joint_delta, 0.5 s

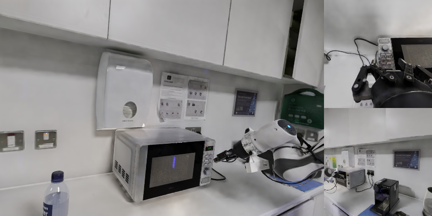R joints -14 -36 48 -160 -16 179 53, 448 259 173, 76 5 -64, -5 100 2, 80. Camera -150 950 469, 87 -49 -9, -48 -87 10

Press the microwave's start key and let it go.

R524489490485523480489508
